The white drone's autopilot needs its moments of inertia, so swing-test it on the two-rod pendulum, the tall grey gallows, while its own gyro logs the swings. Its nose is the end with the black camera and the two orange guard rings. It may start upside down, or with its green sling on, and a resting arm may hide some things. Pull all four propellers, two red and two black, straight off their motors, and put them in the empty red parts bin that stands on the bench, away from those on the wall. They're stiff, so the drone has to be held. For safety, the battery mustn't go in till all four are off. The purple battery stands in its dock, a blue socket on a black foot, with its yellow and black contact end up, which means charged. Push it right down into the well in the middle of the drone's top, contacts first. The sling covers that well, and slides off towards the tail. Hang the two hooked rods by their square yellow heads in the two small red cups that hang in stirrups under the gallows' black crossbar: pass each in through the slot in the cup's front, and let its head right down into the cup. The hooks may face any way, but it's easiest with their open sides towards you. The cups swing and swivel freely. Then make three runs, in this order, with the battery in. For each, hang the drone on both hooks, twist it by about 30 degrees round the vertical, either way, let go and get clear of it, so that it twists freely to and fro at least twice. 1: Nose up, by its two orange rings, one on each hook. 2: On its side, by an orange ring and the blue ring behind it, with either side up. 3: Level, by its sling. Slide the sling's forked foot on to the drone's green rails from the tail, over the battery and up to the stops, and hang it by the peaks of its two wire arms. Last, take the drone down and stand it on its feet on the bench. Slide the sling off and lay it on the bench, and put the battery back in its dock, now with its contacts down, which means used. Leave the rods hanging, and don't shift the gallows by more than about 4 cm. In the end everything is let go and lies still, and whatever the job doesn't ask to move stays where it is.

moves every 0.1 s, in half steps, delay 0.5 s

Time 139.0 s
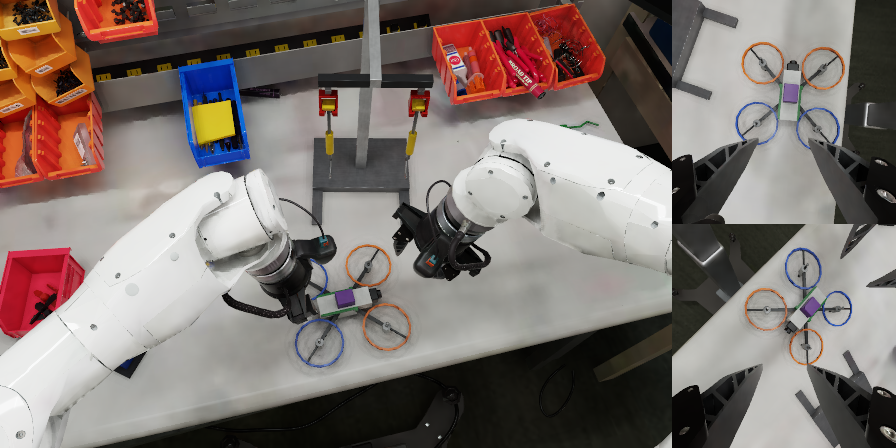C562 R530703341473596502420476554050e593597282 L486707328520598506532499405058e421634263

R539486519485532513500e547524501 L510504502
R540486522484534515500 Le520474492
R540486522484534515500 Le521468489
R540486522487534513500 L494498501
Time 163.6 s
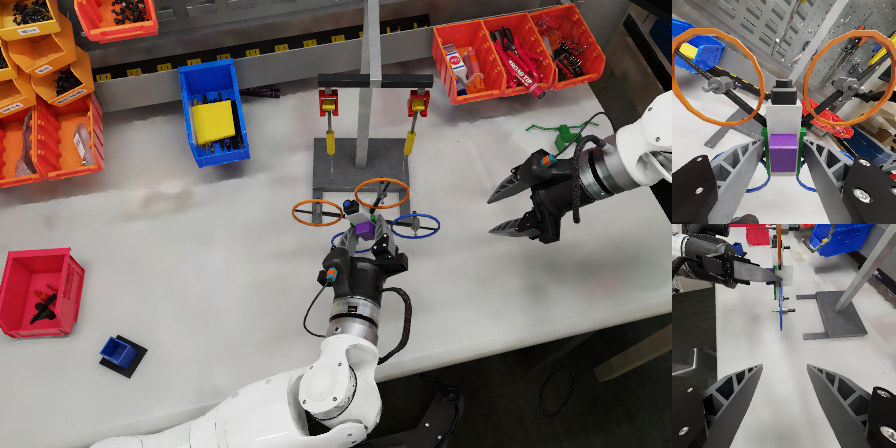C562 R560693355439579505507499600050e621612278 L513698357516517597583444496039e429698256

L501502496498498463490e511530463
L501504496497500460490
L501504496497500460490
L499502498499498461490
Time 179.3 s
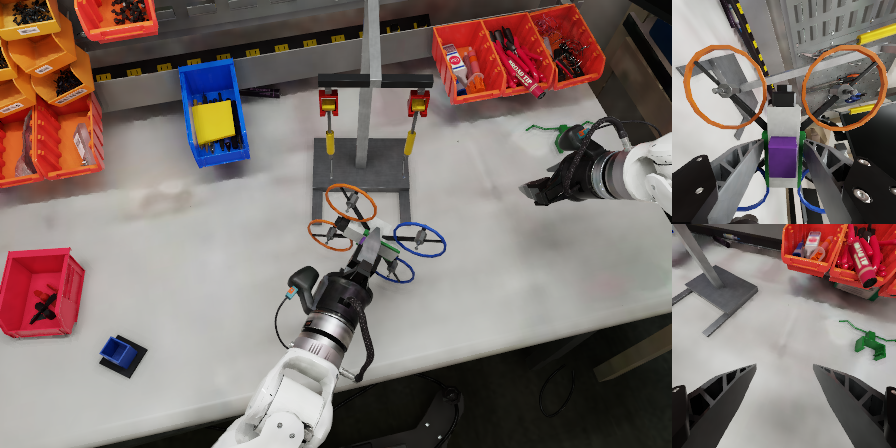C562 R587706383469581550585500553065e628618275 L515694348542510590530405497039e431710226

R544526547500520500500 L491484488503526521490
R535520535500514500500 L491488494503516515490
R535518537500510500500 L493492496501514513490
R541522545500510500500 L498498491501520515490
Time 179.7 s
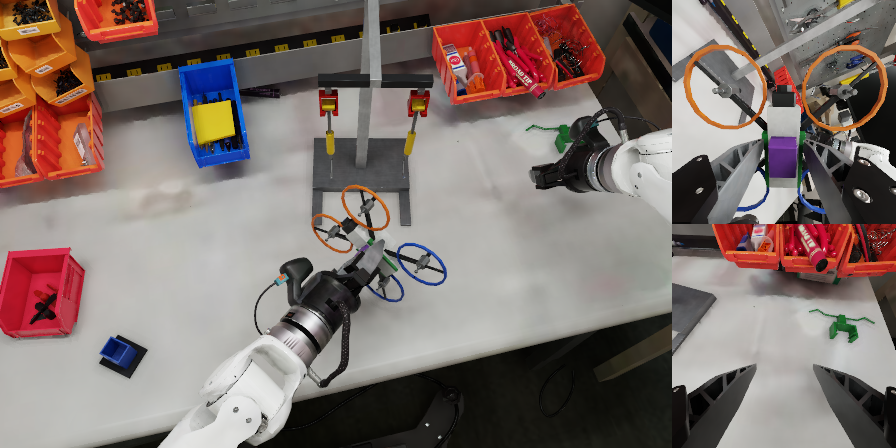C562 R596711391484581556596500529065e626620280 L515692342560519578544411488039e421700227

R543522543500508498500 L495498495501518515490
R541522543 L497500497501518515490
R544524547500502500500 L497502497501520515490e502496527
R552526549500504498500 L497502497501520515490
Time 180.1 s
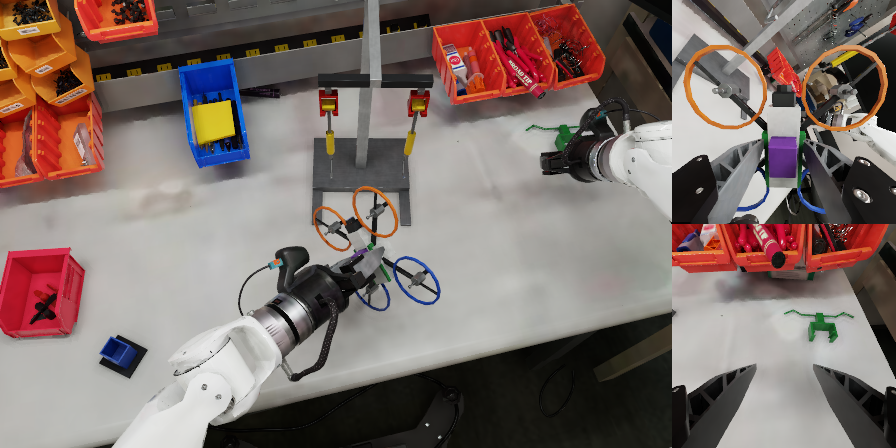C562 R604715399491581557599500516065e624624286 L515690338569527567553418479039e416693229

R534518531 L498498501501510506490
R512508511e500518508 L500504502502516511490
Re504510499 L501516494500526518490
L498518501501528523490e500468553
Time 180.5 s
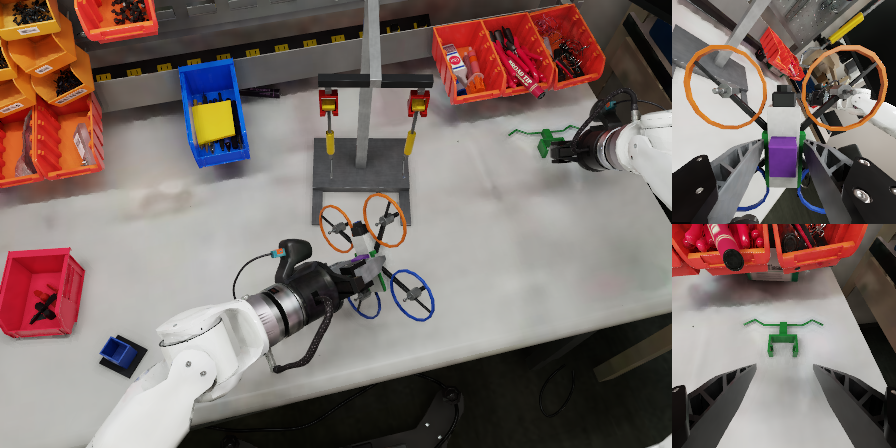C562 R612720408493581558599500511065e620628293 L514692336575536556558424471039e415690234

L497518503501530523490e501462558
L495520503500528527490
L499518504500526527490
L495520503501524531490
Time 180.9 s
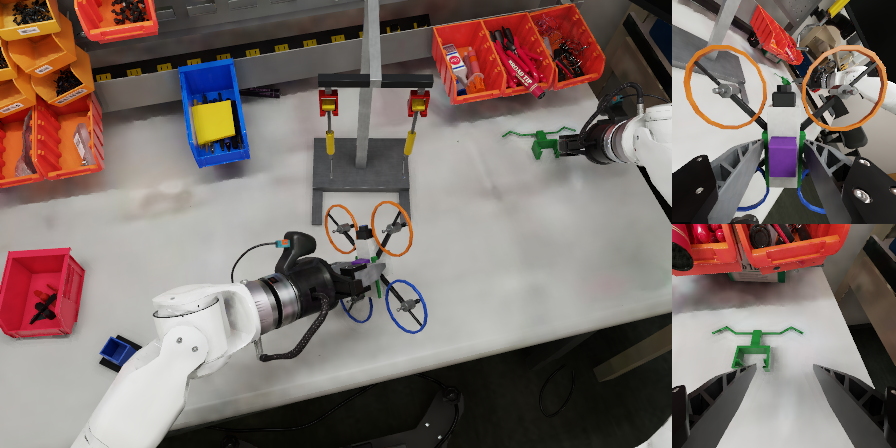C562 R617723413495581558599499510065e617632298 L514694334578544545561430462039e416688239

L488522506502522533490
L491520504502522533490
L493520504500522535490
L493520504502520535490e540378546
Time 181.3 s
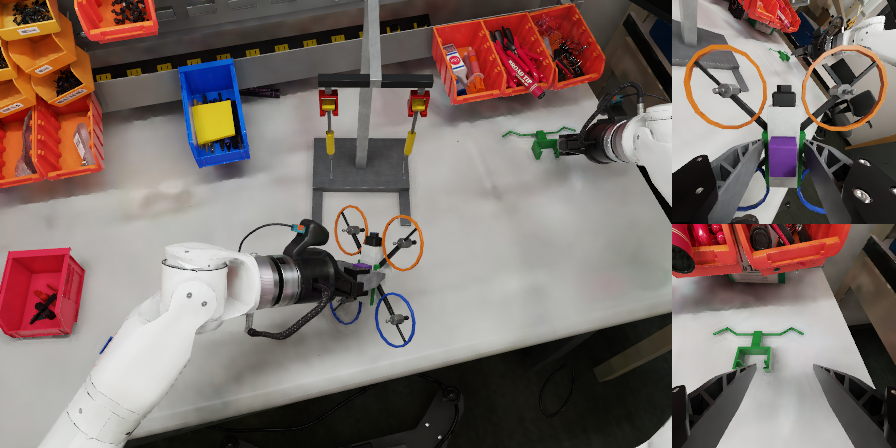C562 R617723413495581558599499510065e618632298 L514699334578556530563439451039e415682249

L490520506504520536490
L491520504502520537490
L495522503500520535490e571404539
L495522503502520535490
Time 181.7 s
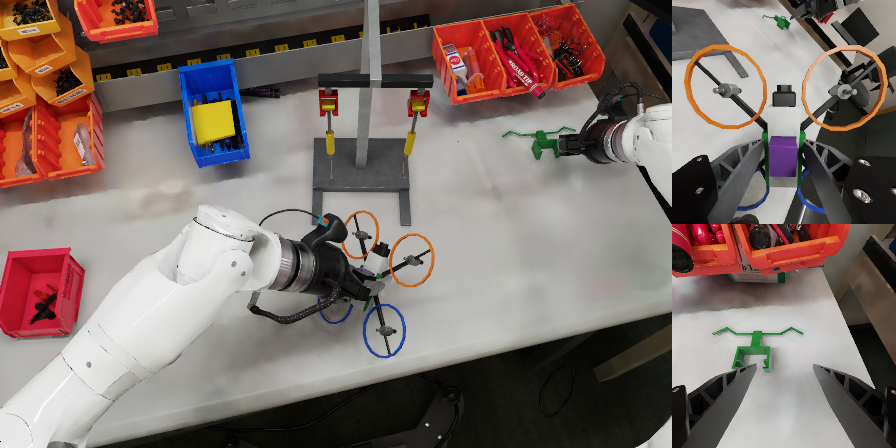C562 R617723413495581558599499510065e618632298 L514706332566573515564454438039e416656260

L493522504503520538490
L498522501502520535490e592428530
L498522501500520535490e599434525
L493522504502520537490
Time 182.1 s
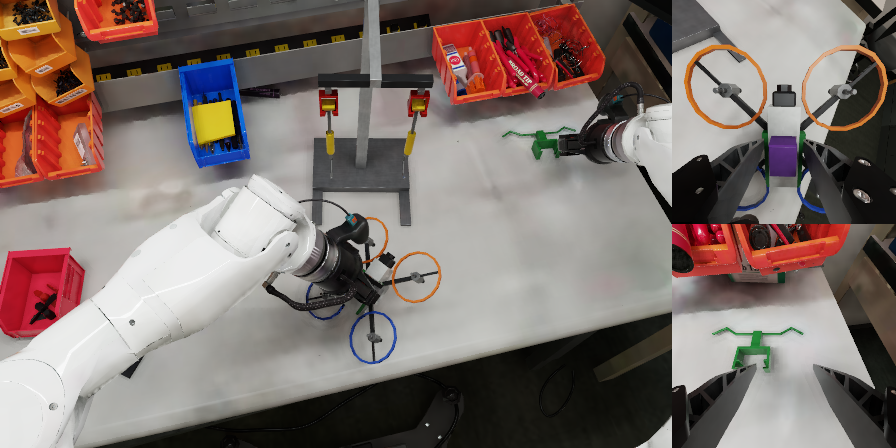C562 R617723413495581558599499510065e618632298 L513711332548588506563470429039e426635269

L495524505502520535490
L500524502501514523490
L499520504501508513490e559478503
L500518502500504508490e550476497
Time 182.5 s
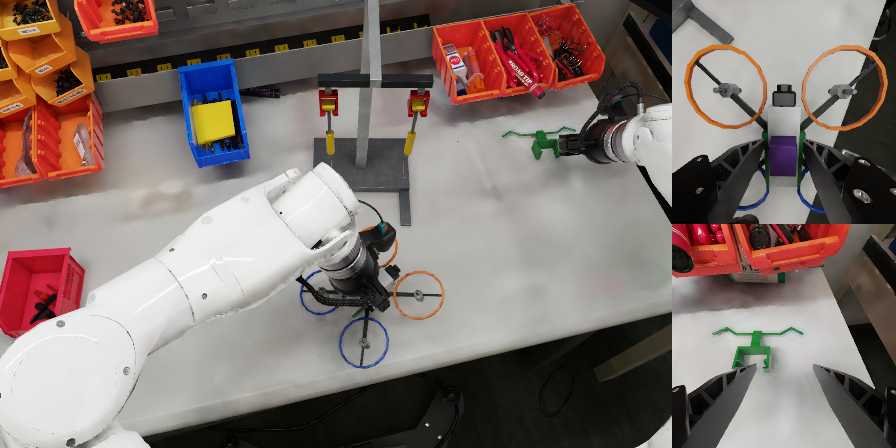C562 R617723413495581558599499510065e618632298 L512716331525597501557485419039e442621276

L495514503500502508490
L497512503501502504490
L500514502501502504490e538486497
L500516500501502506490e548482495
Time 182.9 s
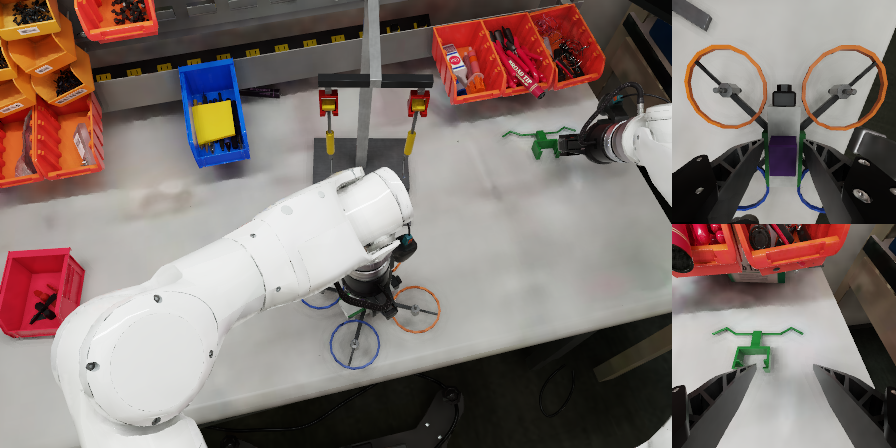C562 R617723413495581558599499510065e618632298 L512722331506600499549496413039e458615280

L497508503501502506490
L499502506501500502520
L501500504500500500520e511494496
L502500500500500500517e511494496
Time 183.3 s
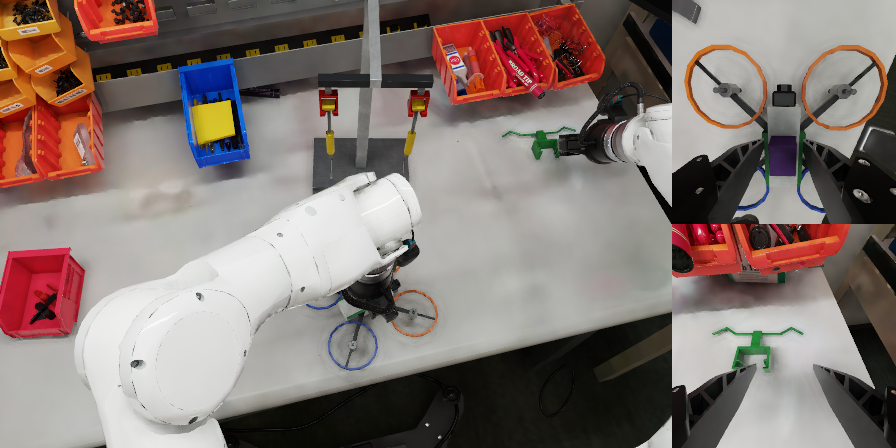C562 R617723413495581558599499510065e618632298 L511725331502600499547498412039e465613280

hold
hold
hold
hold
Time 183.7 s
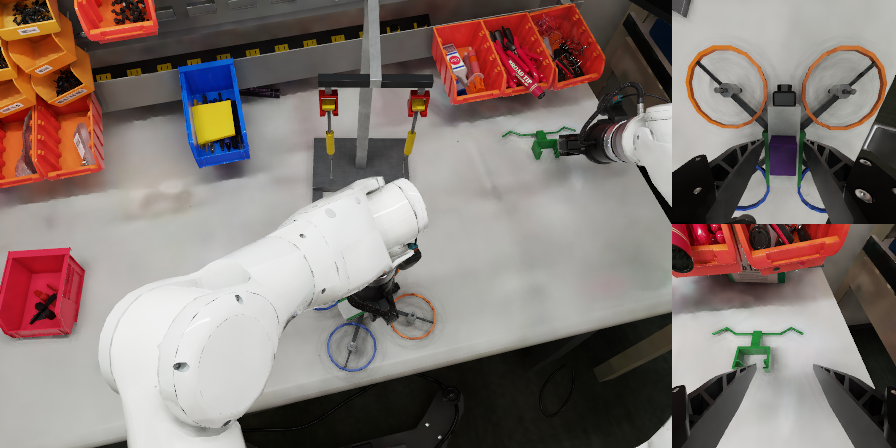C562 R617723413495581558599499510065e618632298 L511726331499600499546500411048e470611279

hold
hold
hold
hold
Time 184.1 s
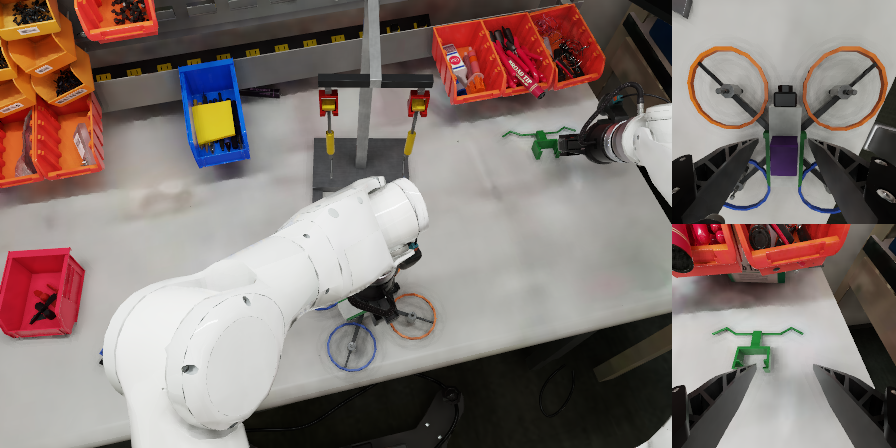C562 R617723413495581558599499510065e618632298 L511726332498600500546500411058e471610279

R474498490498498501500 L498470500501500496500
R447494481 L498440500501498494500
R437492481498498501500 L497432505503498495500
R451508497 L495442505506498485476e488458456
R466524513 L489450502508496475476e469458450
R482540523 L475458502509492471486
R491546529 L478468499508492465500
R493530519498498500460e489530520 L479474495509490461500
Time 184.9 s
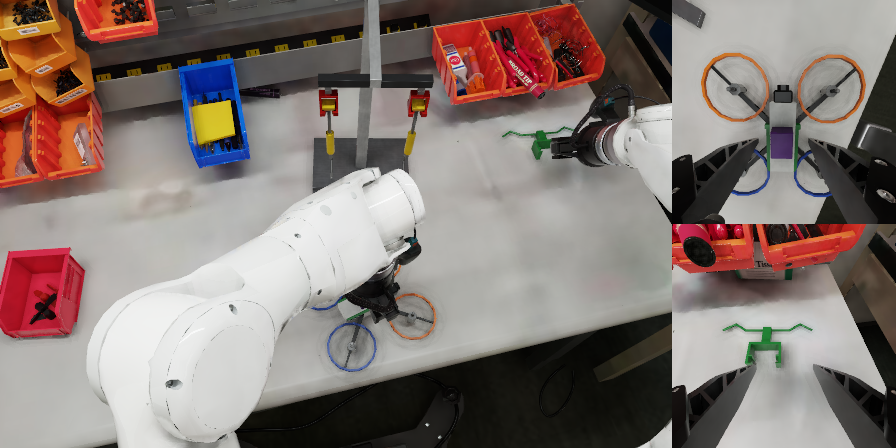C562 R613723411495582557599499510065e618631297 L511721331501600499547499412058e470608277

R496512507498498500460e501516506 L479474493509490461500
R495498505501500502460 L481474493507492461500
R498500500502500500460 L481476495507492463500
R498500500500500500460 L479476495509490463500
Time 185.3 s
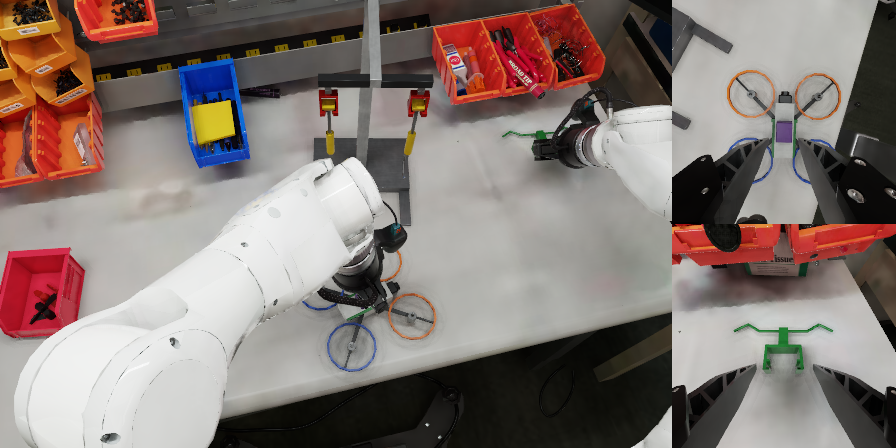C562 R606728413494582556599500511065e615633300 L510710331520598505548494413034e460601267

R498498501500500500460 L481476495509492461500e411552450
L481474495507492461500e415560451
L482476496507490461500
L482476496509492461500
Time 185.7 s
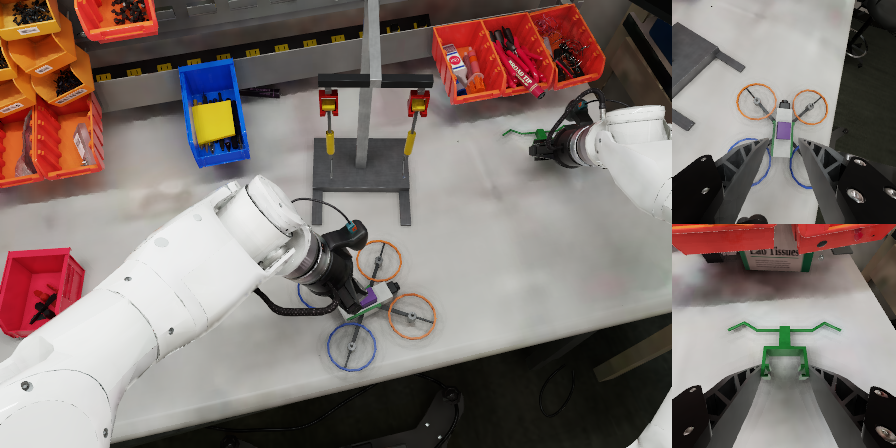C562 R606730415494583556599500511047e614636303 L507705331546588512550486415034e441604258

L481478493507492461500
L479480495507492463500
L481480495507492463500
L481478495507492463500
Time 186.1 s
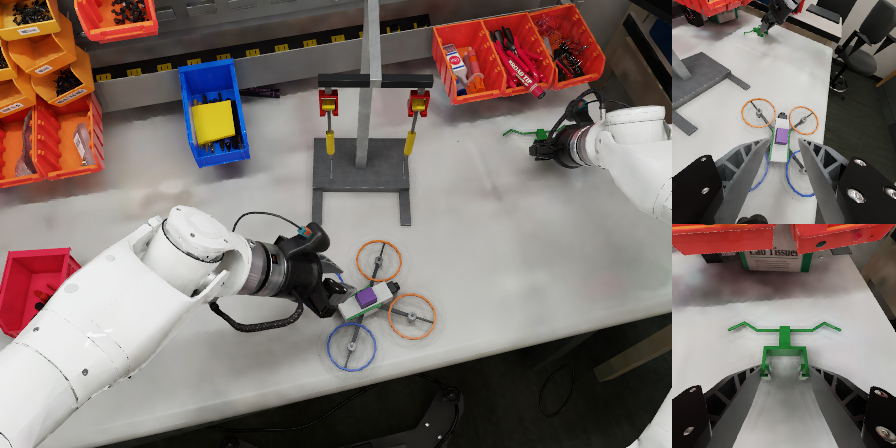C562 R606730415494583556599499511047e614636303 L503699330567571521550477416034e424614248

L481478495507490461500e467568466
L480480497507490461500e472566469
L480480497507492461500
L480478497507492463500
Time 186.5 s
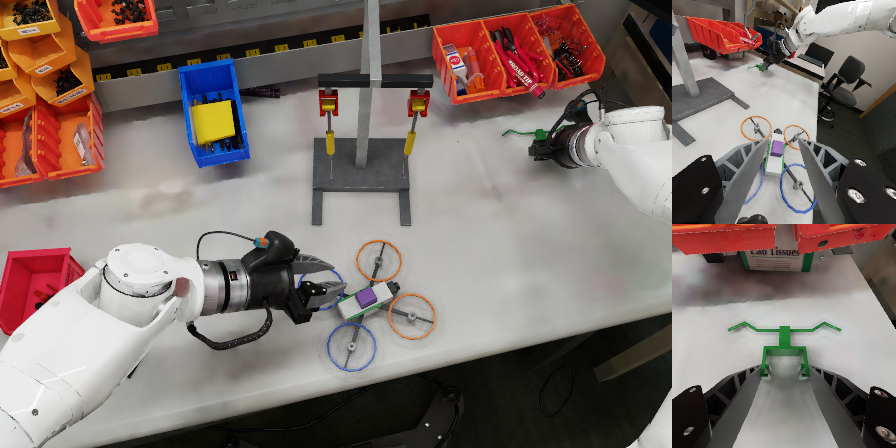C562 R606730415494583556599500511047e614636303 L500693330583548529546469417034e414625240

L478480497507492463500
L480482497506492464500
L484490498503494470500
L488494497501496478500
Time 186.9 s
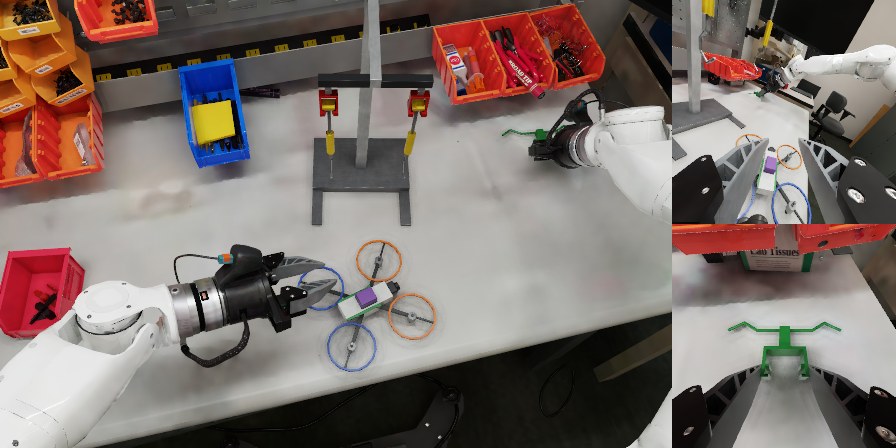C562 R606730415494583556599500511047e614636303 L497687329591521536541462417034e409637233

L492500500501496488500
L494496501502496490500
L492490498504496484500
L490490498504498482500
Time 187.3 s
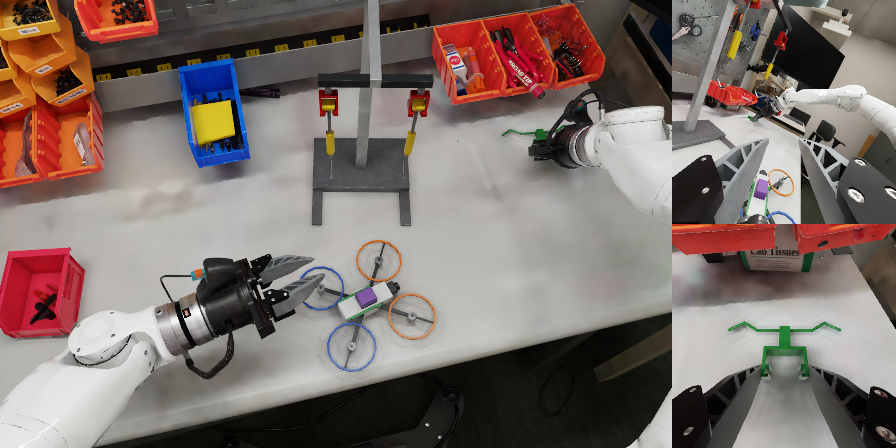C562 R606730415494583556599500511047e614636303 L493682328591494541535457417034e407644232

L490494498502498482500
L494498501501498488500e500518502
Le499512498
hold
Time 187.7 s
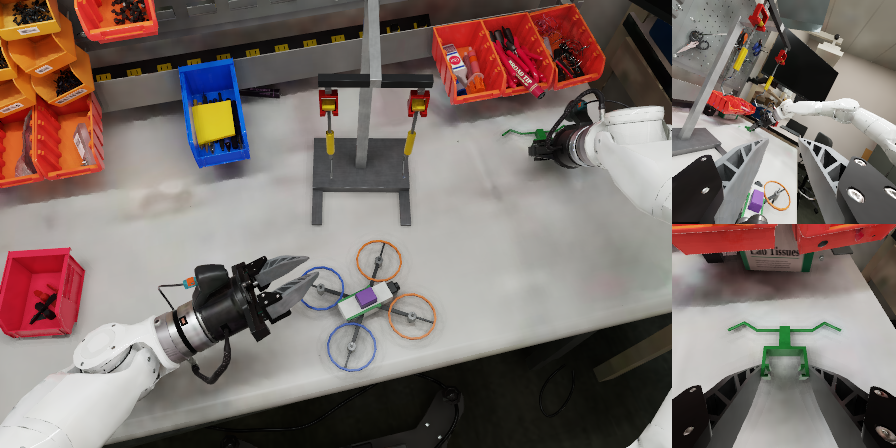C562 R606730415494583556599500511047e614636303 L491680328589483543532455416034e407646234

hold
hold
R496466493501498502490
R491432488501496504490
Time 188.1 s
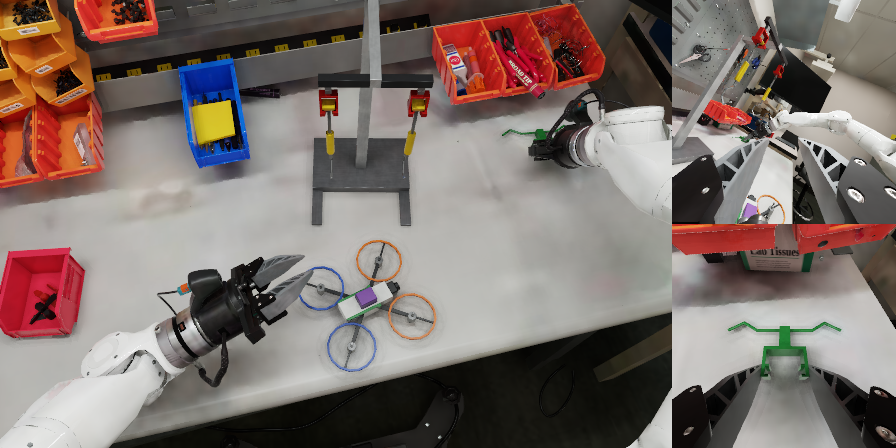C562 R606730415494583556599500511047e614636303 L490678328586473544528454416034e407649235

R475434474503490513490
R460458460506486520490
R461480454504486519490e557508450
R458480453504486519490e555518449
R448474451505484522490
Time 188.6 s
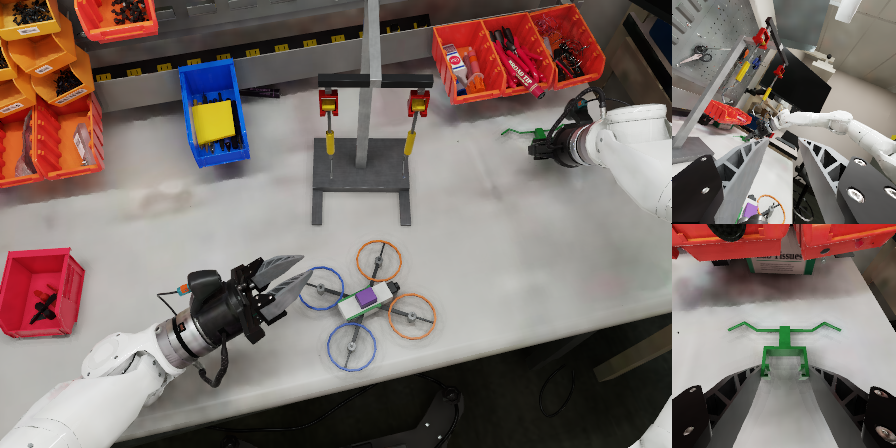C562 R605726414493583556599500512047e615635301 L490678328586473544528454416034e407649235

R448474451507484522490
R452478452508484520490
R453480448505484522490
R452478450505484522490
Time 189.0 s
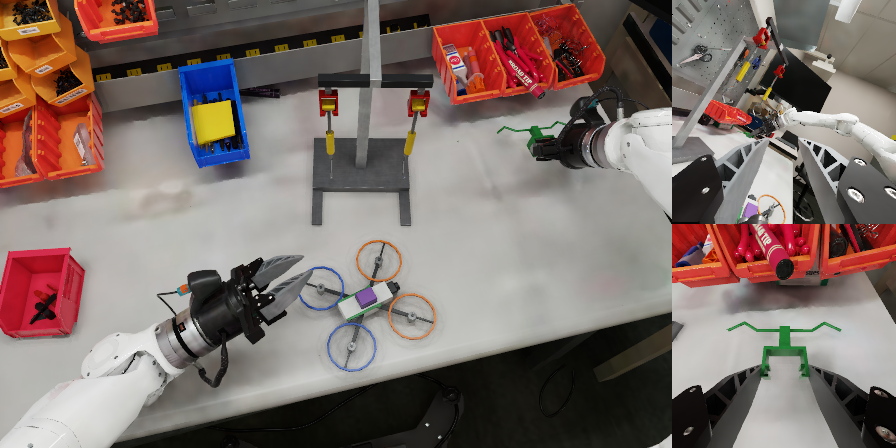C562 R598718407478579557597511522047e624633292 L490678328586473544528454416034e407649235

R454478450506484520490
R451478447505484522490
R452478450505484522490
R452478452505484522490
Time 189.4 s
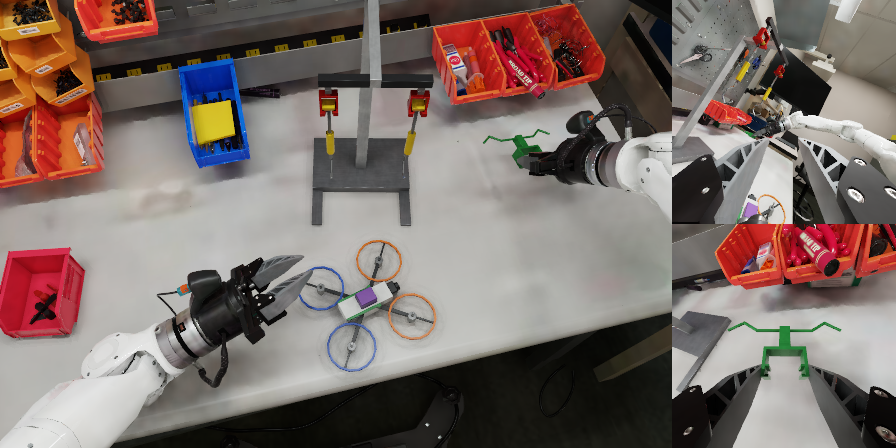C562 R587713397460572557591524534047e634637282 L490678328586473544528454416034e407649235

R450476449505484522490
R452478450504484519490
R452476452505484522490
R450472451507484522490
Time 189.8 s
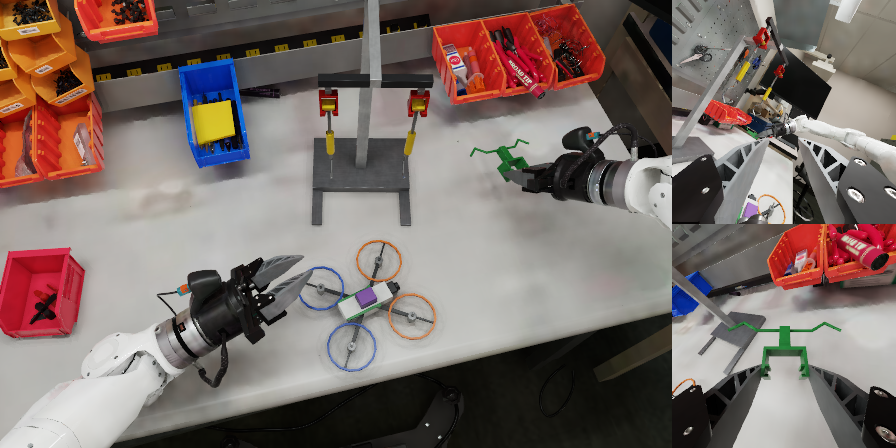C562 R578709387444563554582535545047e640646273 L490678328586473544528454416034e407649235

R452476452505484522490e503528478
R452474452505484522490e502510482
R455484448504484519490
R457484449504484519490
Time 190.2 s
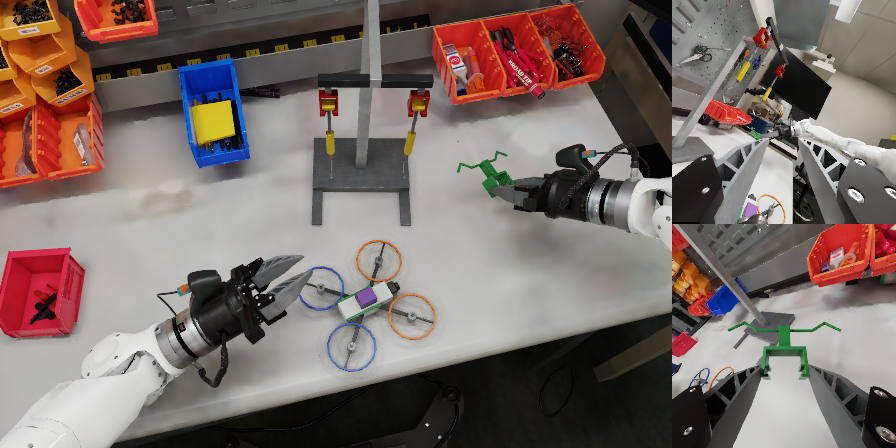C562 R568705376430552548571544555047e643658266 L490678328586473544528454416034e407649235

R457482449506484520490
R453482446506484520490
R455484448504484519490
R452484450504482519490e501490502
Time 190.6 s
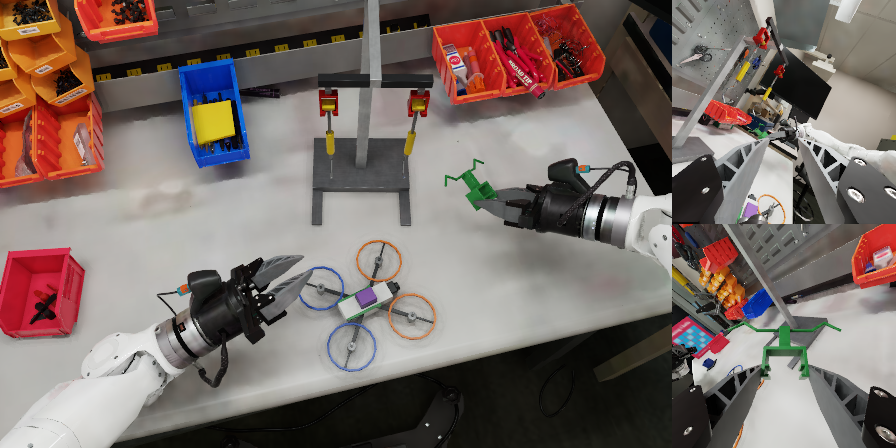C562 R558699366417538541556552565047e644665262 L490678328586473544528454416034e407649235

R450484449503482521490e502480509
R453488448504484519490
R449490453504484519490
R445488456504482519490e493418558
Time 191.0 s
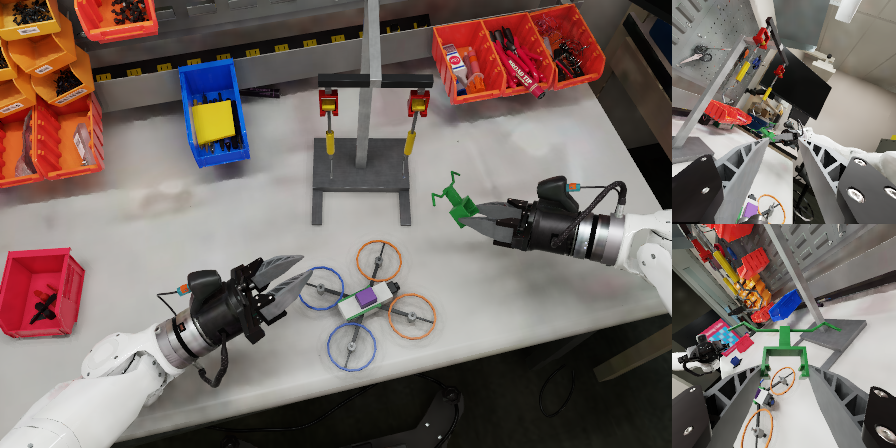C562 R548694356409524533540555573047e644669259 L490678328586473544528454416034e407649235

R448494459503482515490
R443502462501482515490
R438500465502482517490
R440504467502482517490
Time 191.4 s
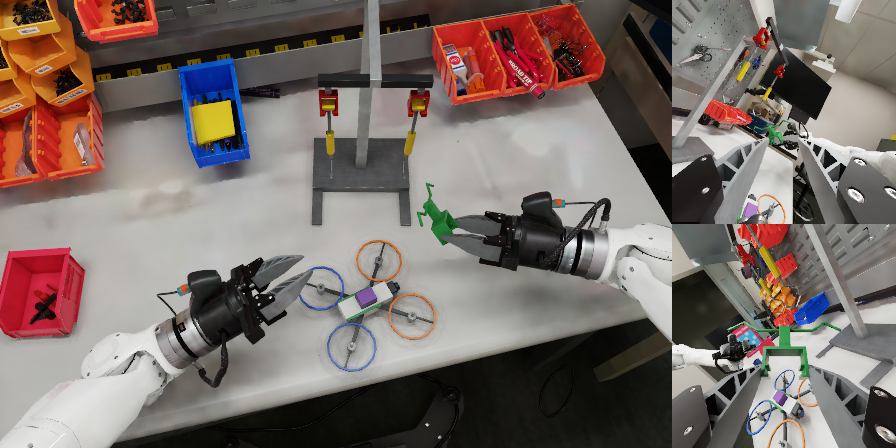C562 R538689347403508523523557579047e643665262 L490678328586473544528454416034e407649235

R438502473502482517490
R436498477504484517490
R440496478504484517490
R462500485502490511490
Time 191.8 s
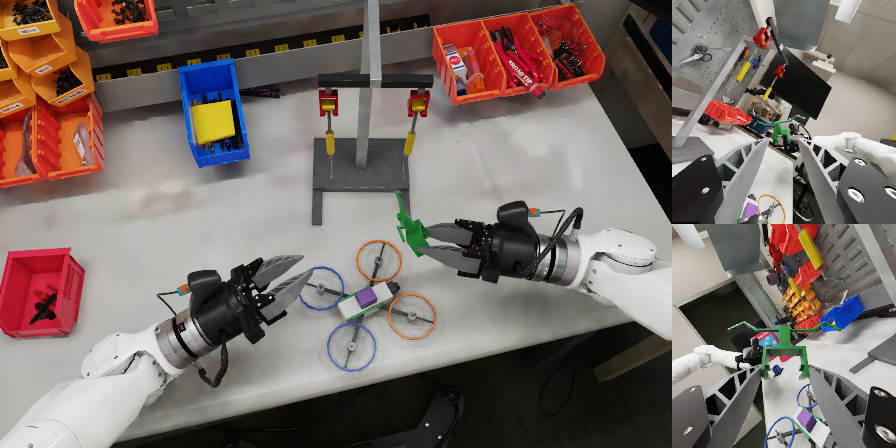C562 R527685340401492511505555583047e639650277 L490678328586473544528454416034e407649235

R469500491502492509490e480522524
R471496491502492509490e480524522
R472496489502492509490
R477496493502494509490
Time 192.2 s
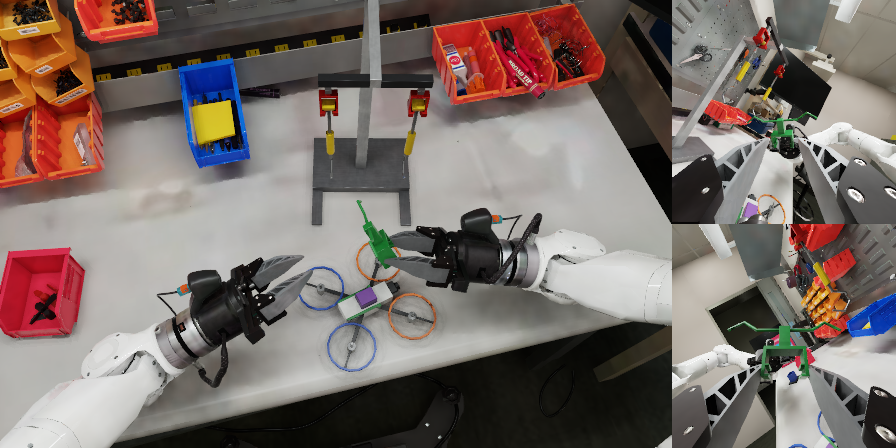C562 R514683334402479498488552585047e628646293 L490678328586473544528454416034e407649235

R481498493501496506490
R485500494501496504490
R487498495501496504490
R486498497501496504490
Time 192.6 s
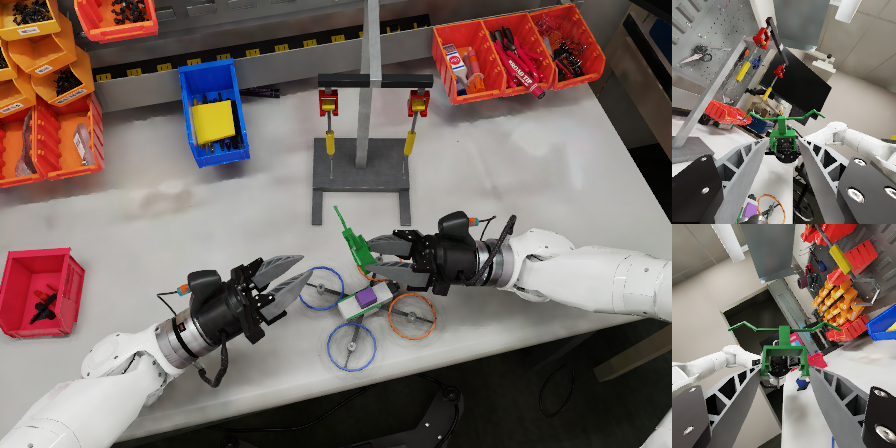C562 R507683332404473492479549584047e622649299 L490678328586473544528454416034e407649235

R487498495501496504490
R489500495e497518503
R495500497e502516499
hold
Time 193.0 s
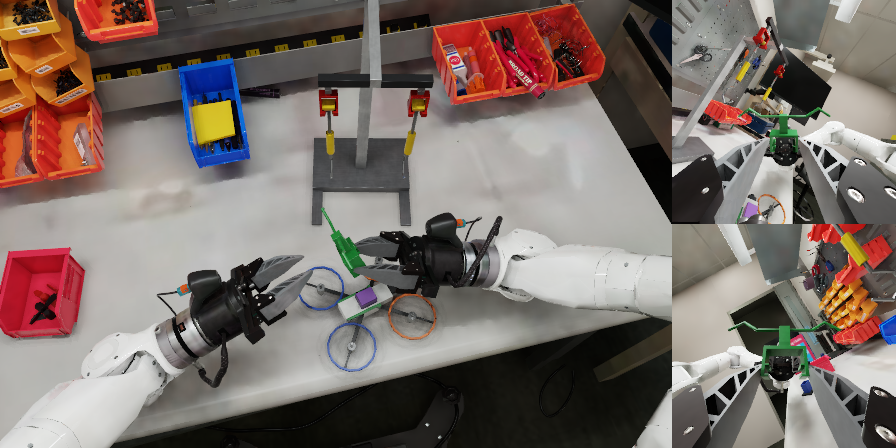C562 R503682331406468489474548584047e618651303 L490678328586473544528454416034e407649235

hold
hold
hold
hold
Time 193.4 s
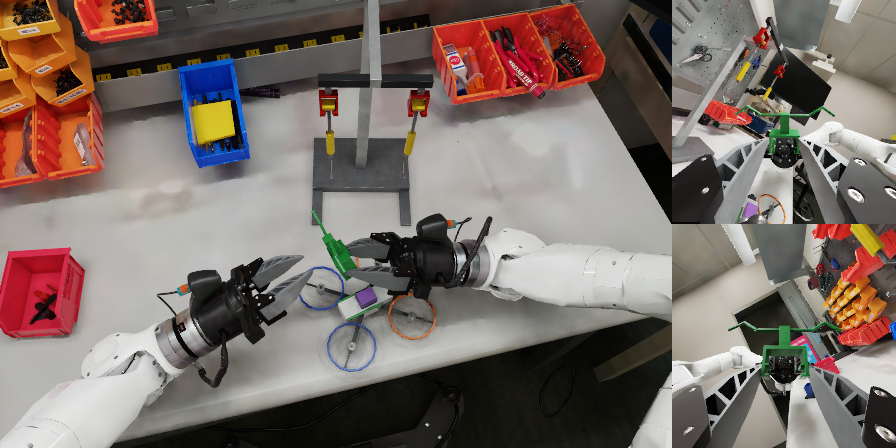C562 R500681330407466487471546584047e616653304 L490678328586473544528454416034e407649235

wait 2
L517492508
L531486517500502502500
L536482515
L521486509
L517490506501502502500
L519490508
L519488507
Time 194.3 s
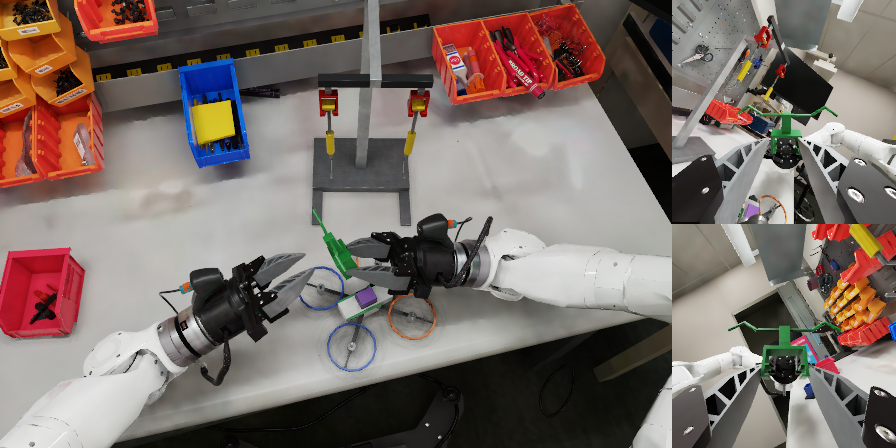C562 R500681330407466487471547584047e617654304 L490678329586474545529453416034e407649235

L517490506
L515492508
L515492506
L513492505500502500500
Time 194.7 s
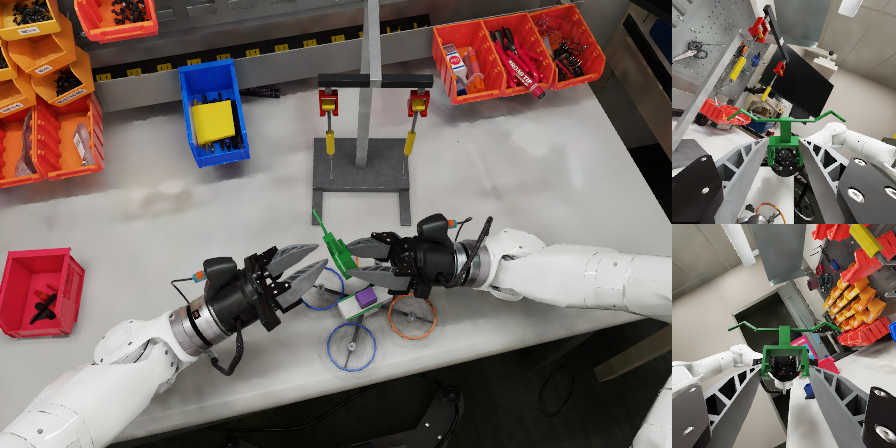C562 R500681330407466487471547584047e617654304 L495676331586475543529454416034e407648239

L511494505
L505496503502500500466
L502498500500500500466
L500498500500500500480
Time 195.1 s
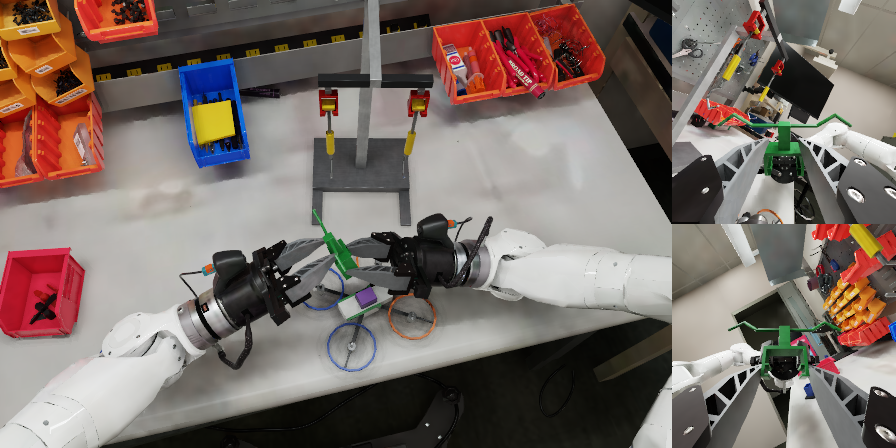C562 R500681330407466487471547584047e617654304 L499675333587475543529454416034e408647241

L500498500500500500487
L502498499500500500487
L500498498500500500487
hold
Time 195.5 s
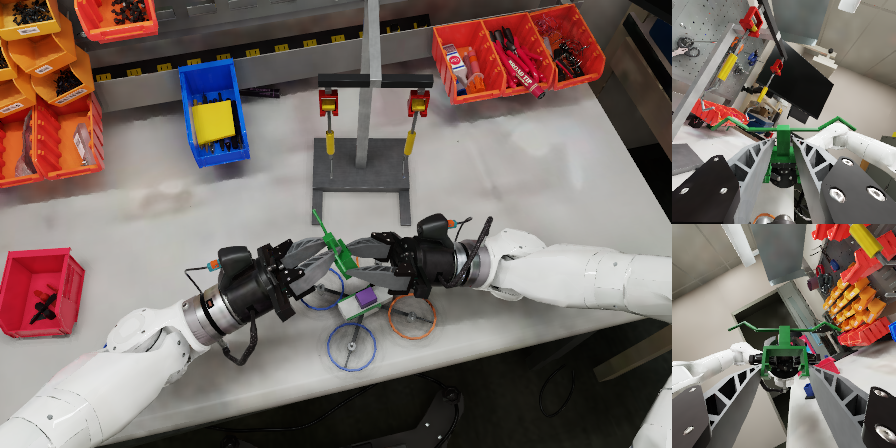C562 R500681330407466487471547584047e617654304 L500674334587475542528455415017e409646242

hold
hold
hold
R500500502500498500518
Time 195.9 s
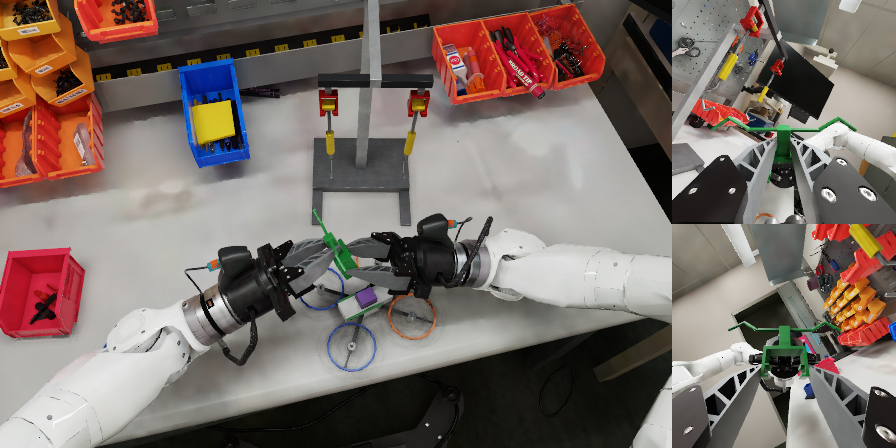C562 R500681330407466487471547584048e617654304 L500674334587476543528454416013e408646242

R500500502500498500518
R500502502500500500515
hold
hold
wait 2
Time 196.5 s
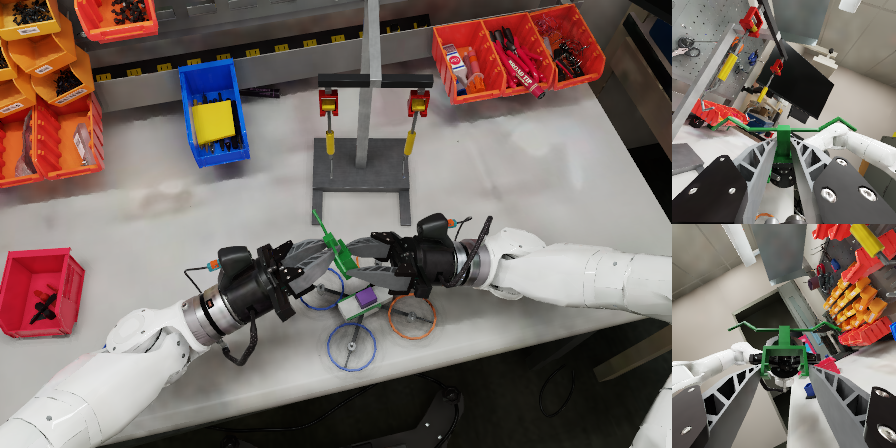C562 R500681330407466486471547584056e617654304 L500674334587475542528455415013e408646242

R530508505502500499500
R557518511503500497500
R560524516503502495500
R556520517508502485500e539502466
R557516520509502478500e545492457
R556504532514504475500 L499530494507500514490
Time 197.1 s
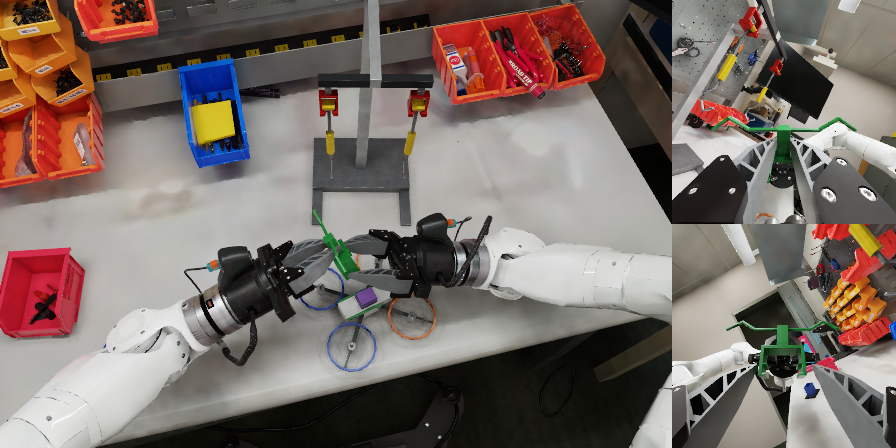C562 R501682330407466486470546584064e617654304 L500673334587475542528455415013e408646242

R549502528517502469500 L497558485514498526490
R548502530518504467500 L492568482517494531490
R550500530518504467500 L492568482518494529490
R551500528517504469500 L494566480518496529490
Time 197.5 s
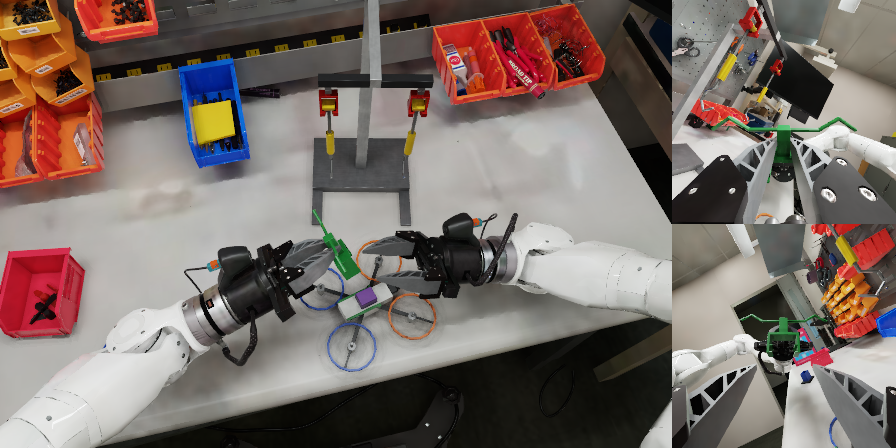C562 R513687332405474484474546585064e623654299 L500673334587475542528455415013e408646242

R549500528517504469500e525494465 L494568480515496530490e495510478
R549502528517502469500e519498470 L492566480515496530490e494514474
R548496530517502469500 L492564482518496529490
R545496527517502471500 L497566487514496520490
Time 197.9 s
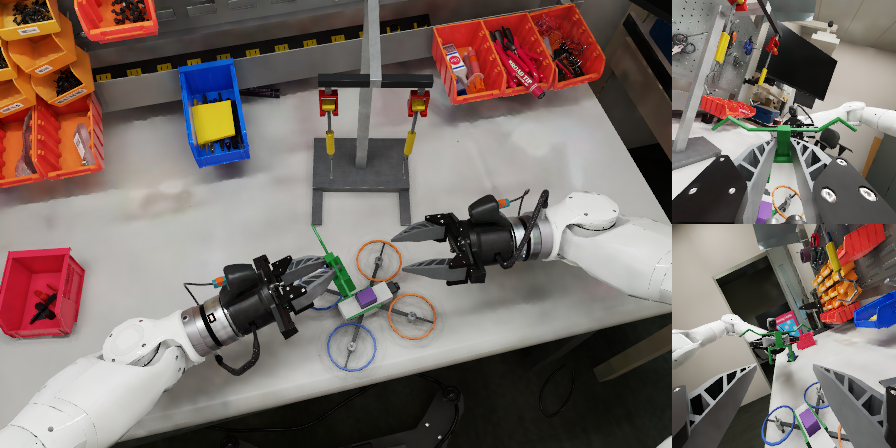C562 R521688336401495483483542589064e629649292 L500683331590486542536467413013e408646241

R542494524516502475500 L500568490507498512490
R531496517510502482500 L502562490502500509490
R534498520511502478500 L501532496
R544504523515502471500 L500510498e497512493
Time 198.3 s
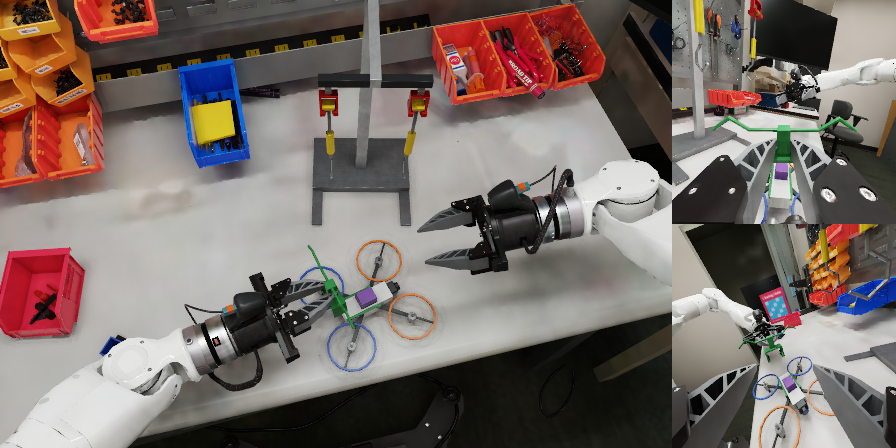C562 R532690341403521485493534594064e634647285 L499698327590501544543488411013e407647237

R547500525517502469500 Le496512489
R548500524517500469500
R529498515510500482500
R523496514508502483500
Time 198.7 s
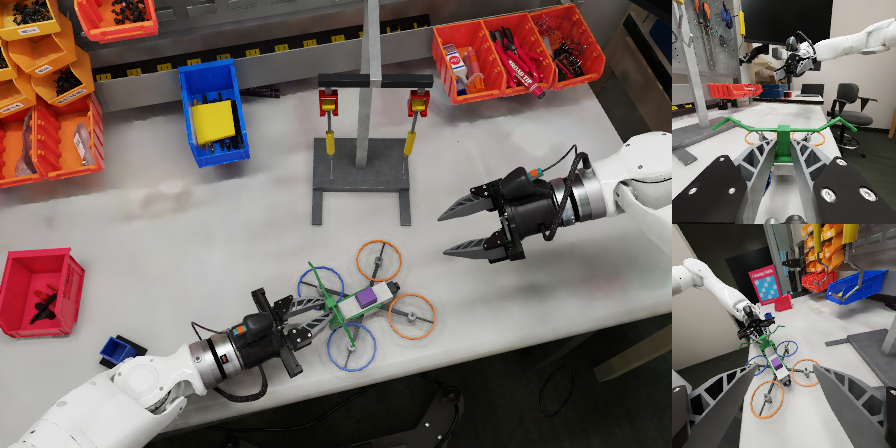C562 R541691346410542489500524597064e635644282 L498711325589508546546500411013e407649239

R531504516509502479500
R527500515511500480500e500498498
R517500508505500489500e500502500
R511498505504500493500
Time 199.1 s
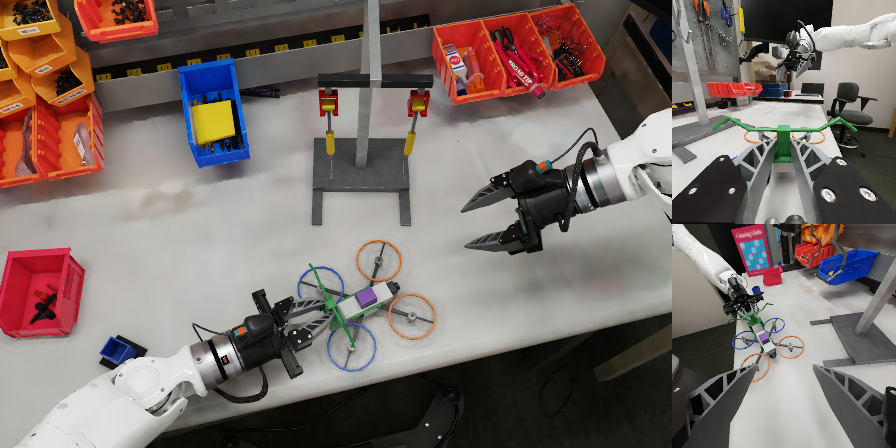C562 R550692350421561496504513599064e636641280 L498712325589508546546500411013e407650239

R517502508504500491500
R515500508506500491500
R515502508506500491500
R515502506504500491500 Le498508491
